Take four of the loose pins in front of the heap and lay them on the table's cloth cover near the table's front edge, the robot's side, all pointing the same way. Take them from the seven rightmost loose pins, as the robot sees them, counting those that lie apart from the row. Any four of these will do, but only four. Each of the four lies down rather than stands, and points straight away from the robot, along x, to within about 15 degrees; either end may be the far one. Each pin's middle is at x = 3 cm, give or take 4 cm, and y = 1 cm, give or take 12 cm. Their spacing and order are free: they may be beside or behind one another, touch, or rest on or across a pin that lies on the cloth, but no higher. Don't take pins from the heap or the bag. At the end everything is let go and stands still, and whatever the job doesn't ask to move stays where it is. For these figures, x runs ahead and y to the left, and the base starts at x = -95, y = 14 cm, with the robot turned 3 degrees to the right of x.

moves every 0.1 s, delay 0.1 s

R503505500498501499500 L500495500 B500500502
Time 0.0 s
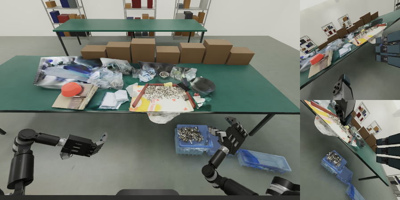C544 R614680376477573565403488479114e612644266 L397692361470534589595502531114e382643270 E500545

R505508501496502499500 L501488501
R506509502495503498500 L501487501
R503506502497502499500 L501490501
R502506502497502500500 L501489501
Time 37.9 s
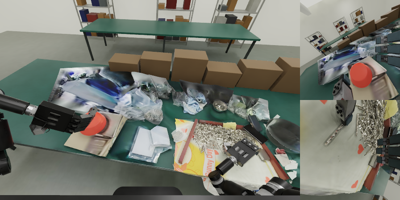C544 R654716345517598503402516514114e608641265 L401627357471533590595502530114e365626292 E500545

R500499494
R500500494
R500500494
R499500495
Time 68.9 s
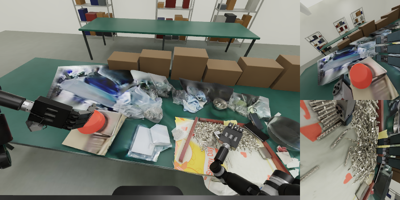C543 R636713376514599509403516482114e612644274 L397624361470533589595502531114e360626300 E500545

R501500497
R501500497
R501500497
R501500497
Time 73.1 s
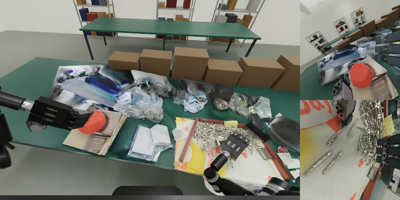C543 R637713360516598507401516501114e606644269 L397624361470533589595502531114e360626300 E500545

R501500498
R500500497
R500499497
R500499498
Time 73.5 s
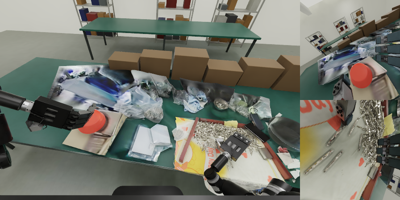C543 R637713359516598507401516501114e607644268 L397624361470533589595502531114e360626300 E500545

R500500498
hold
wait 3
R502500498499497500500
R503500495499493501500
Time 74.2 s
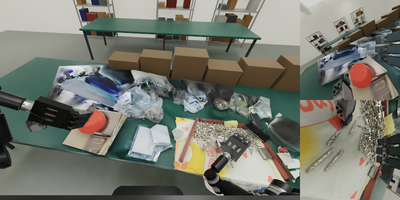C543 R637713358516598507401516501114e608644266 L397624361470533589595502531114e360626300 E500545

R503500492500495500500
R502500491
R501499492
R501500493
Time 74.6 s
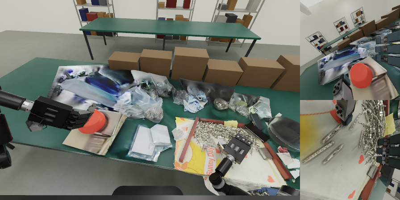C543 R639713355516599507401516496114e613645261 L397624361470533589595502531114e360626300 E500545

R501500494
R501500494
R501500495
R500499496
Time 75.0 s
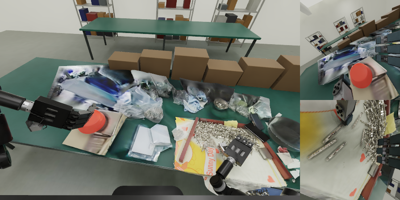C543 R638713353516599507401516495114e614645259 L397624361470533589595502531114e360626300 E500545

R500499496
R501500496
R501500496
R501500497
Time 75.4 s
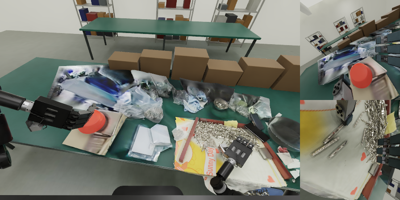C543 R638713351516599507401516495114e614644258 L397624361470533589595502531114e360626300 E500545

R500500497
R500500497
R501500498
R501499498
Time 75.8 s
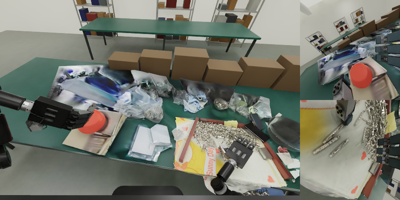C543 R639713350516599507401516495114e615644257 L397624361470533589595502531114e360626300 E500545

R500499497
R500500497
R501500498
R501500498
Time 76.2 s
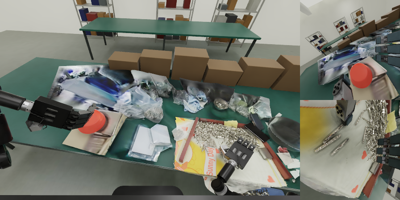C543 R639713349516599507401516495114e615644256 L397624361470533589595502531114e360626300 E500545

R500500497
R500500497
R501499498
hold
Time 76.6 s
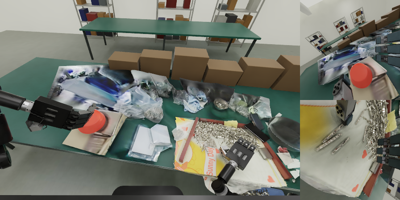C543 R639713348516599507401516495114e615644255 L397624361470533589595502531114e360626300 E500545

hold
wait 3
R499496502
R499491504
R500491508500501501500
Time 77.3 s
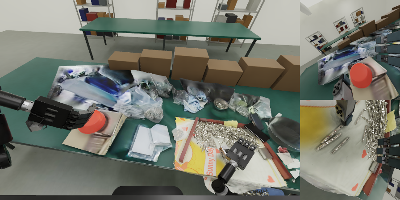C543 R639712348516599507401516495114e616644255 L397624361470533589595502531114e360626300 E500545

R500494511
R499495512
R498494513
R499494513
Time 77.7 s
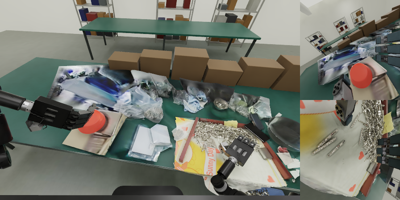C543 R639709352515599506401515496114e616644257 L397624361470533589595502531114e360626300 E500545

R499495511500501500500
R499496511
R498497513
R499497514500501500500
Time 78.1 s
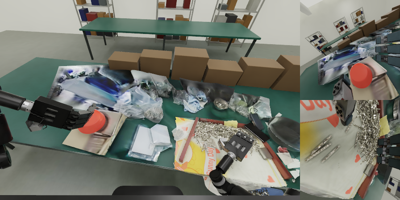C543 R638707358516599506401516497114e615644260 L397624361470533589595502531114e360626300 E500545

R499497514
R498498514500501500500
R498498514
R498497514500501500500
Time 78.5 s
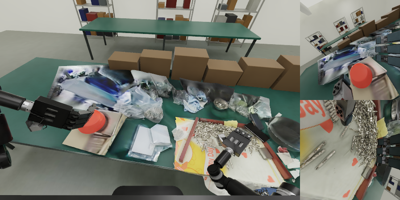C543 R638706364516599506401516498114e613644265 L397624361470533589595502531114e360626300 E500545

R499498510
R499499510
R499500513500501500500
R498500514
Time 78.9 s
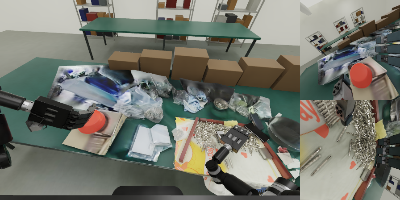C543 R638706368516599505401516500114e610644270 L397624361470533589595502531114e360626300 E500545

R498500514
R499500514500501500500
R498500514
R498500515501501501500
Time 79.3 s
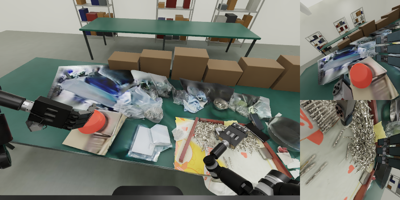C543 R638707374516599505401516502114e607643277 L397624361470533589595502531114e360626300 E500545

R499500510
R499500509
R499501511500501500500
R498501511
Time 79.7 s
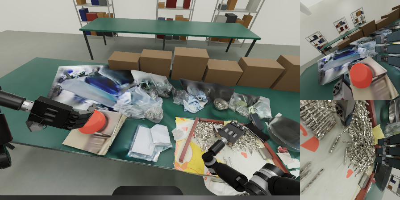C543 R638707379515599506401515503114e603641283 L397624361470533589595502531114e360626300 E500545

R498500511
R499500510
R499500508
R499501507500501500500
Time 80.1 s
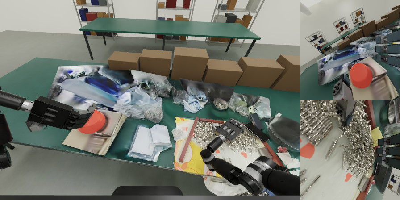C543 R637707383515599506401515504114e599639289 L397624361470533589595502531114e360626300 E500545

R499501507e487491516
R498500502
R498501498
R500503496
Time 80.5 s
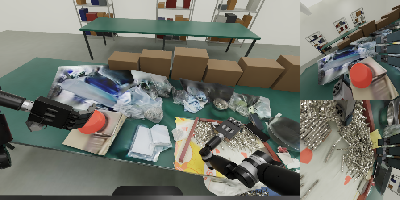C543 R636708385515599506401515504114e596637293 L397624361470533589595502531114e360626300 E500545

R500503496
R500502496
R499501497
R500501497
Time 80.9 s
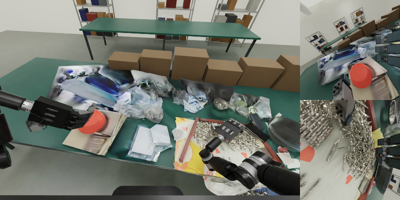C543 R636709384515599506401515504114e596637292 L397624361470533589595502531114e360626300 E500545

R500501498
R500501498
R500500498
R500500498
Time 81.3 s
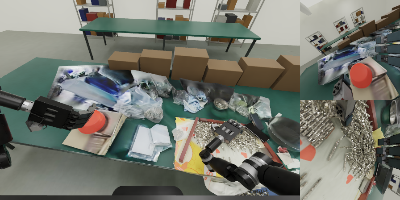C543 R636709383515599506401515504114e596637292 L397624361470533589595502531114e360626300 E500545

R500501498
R500501497
R500501497
R500501498
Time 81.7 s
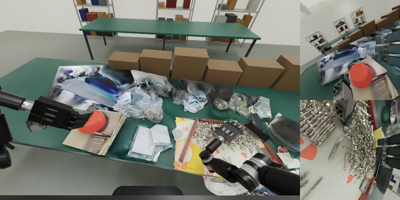C543 R636710382515599506401515503114e596638291 L397624361470533589595502531114e360626300 E500545

R499500498
R500500498
R500501498
R500501498
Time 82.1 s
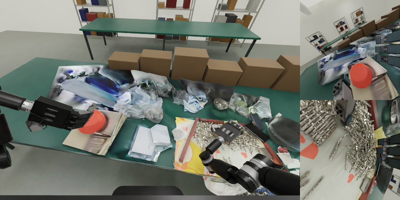C543 R636710381515599506401515503114e596638290 L397624361470533589595502531114e360626300 E500545

hold
hold
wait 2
R498501498499500499500
R497502496
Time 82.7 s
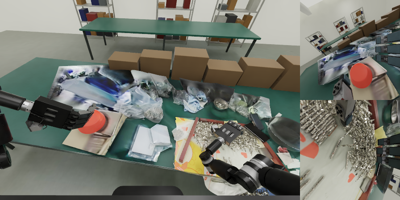C543 R636710380516599505401516504114e596638290 L397624361470533589595502531114e360626300 E500545

R497502497
R497503498
R498504498
R498503499
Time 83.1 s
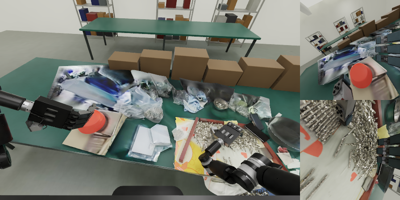C543 R635712378516599505401516504114e594637291 L397624361470533589595502531114e360626300 E500545

R498501498
R499500497
R500500497
R501500497
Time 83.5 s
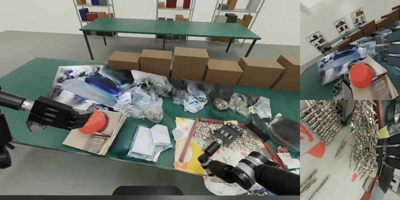C543 R633712378516599505401516503114e592637292 L397624361470533589595502531114e360626300 E500545

R500500497
R500501496
R500500497
R501500498
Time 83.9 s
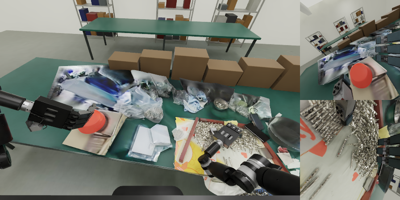C543 R633712377516599505401516503114e593638289 L397624361470533589595502531114e360626300 E500545

R501500498
R500500497
R500501497
R500501497
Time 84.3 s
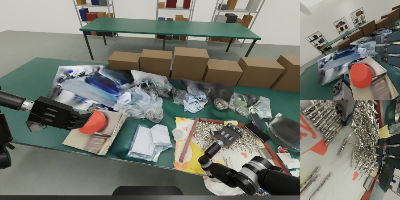C543 R633713376516599505401516503114e594639288 L397624361470533589595502531114e360626300 E500545

R500500497
R501500498
R501500498
hold
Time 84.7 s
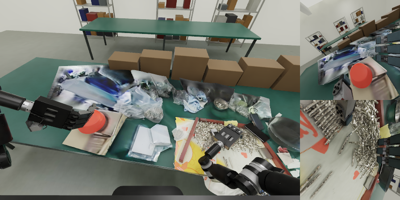C543 R634713375516599505401516503114e595639287 L397624361470533589595502531114e360626300 E500545

hold
hold
hold
R500500496501497499500
R500501493501494499500
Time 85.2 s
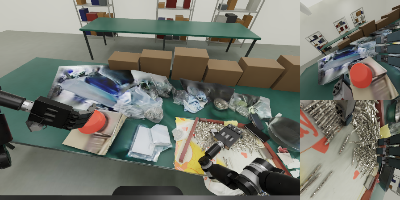C543 R633713375516599506401516503114e596640285 L397624361470533589595502531114e360626300 E500545

R501501492500496500500
R502500493
R502500493
R501500494
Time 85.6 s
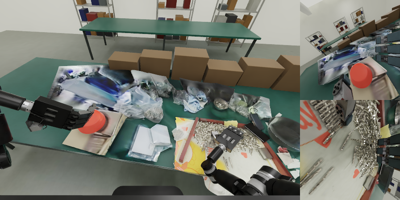C543 R634713372516598507401516498114e601642279 L397624361470533589595502531114e360626300 E500545

R501500495
R501500495
R500500496
R500500496
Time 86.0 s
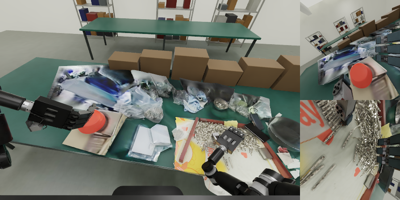C543 R634713370516598507401516498114e602643276 L397624361470533589595502531114e360626300 E500545

R501500496
R501500497
R501500497
R500500497
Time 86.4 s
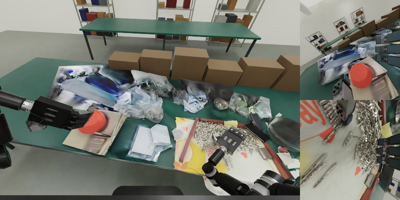C543 R634713369516598507401516498114e603643275 L397624361470533589595502531114e360626300 E500545

R500500497
R501500497
R501500497
R501500498
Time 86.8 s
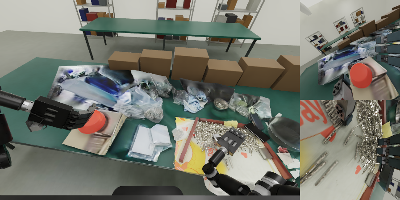C543 R634713367516598507401516498114e603643274 L397624361470533589595502531114e360626300 E500545

R501500498
R500500497
R500500497
R501500497
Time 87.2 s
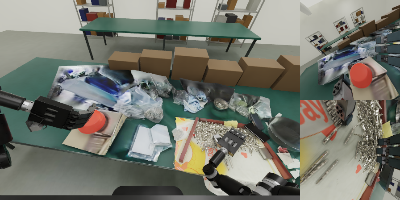C543 R634713366516598507401516498114e604644273 L397624361470533589595502531114e360626300 E500545

R501500497
hold
hold
hold
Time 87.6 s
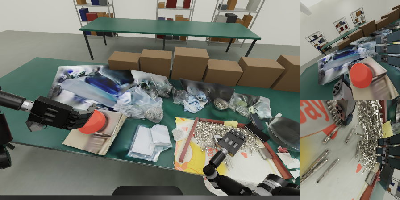C543 R635713366516598507401516498114e605644272 L397624361470533589595502531114e360626300 E500545

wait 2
R499499497500499500500
R498498493500498500500
R498499494
R500500495
R501500495
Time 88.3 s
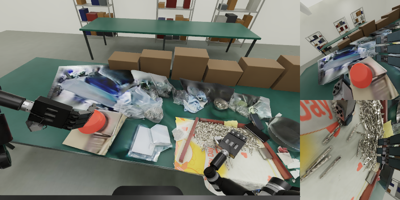C543 R634713363516598507401516496114e606644269 L397624361470533589595502531114e360626300 E500545

R501500494
R500499494
R500499495
R501500496
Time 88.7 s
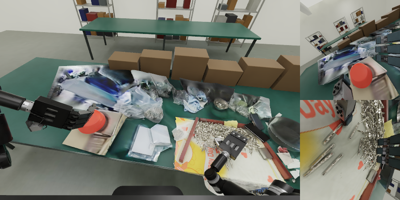C543 R634713361516599507401516496114e607644267 L397624361470533589595502531114e360626300 E500545

R501500497
R500500497
R500500497
R500499497
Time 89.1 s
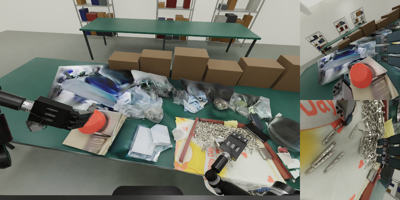C543 R634713360516598507401516496114e608645266 L397624361470533589595502531114e360626300 E500545

R501499497
R501500498
R500500498
R500500498
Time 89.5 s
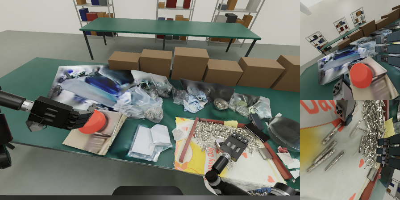C543 R635713359516599507401516496114e608645264 L397624361470533589595502531114e360626300 E500545

R500500498
R500499497
R501499497
R500500498
